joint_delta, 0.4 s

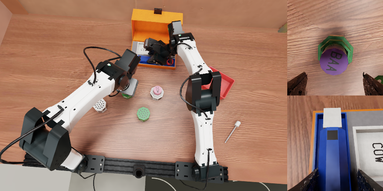R joints 15 149 129 -52 -41 -65, 516 -11 41, 6 69 -72, 100 -8 1, 43. L joints -28 101 76 -54 -4 -14, 324 84 106, 22 -3 -97, -24 -97 -2, 61. Camera 56 -8 814, 32 2 -95, 7 -100 1

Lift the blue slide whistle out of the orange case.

R500495495501504507474 L500500500500500500501
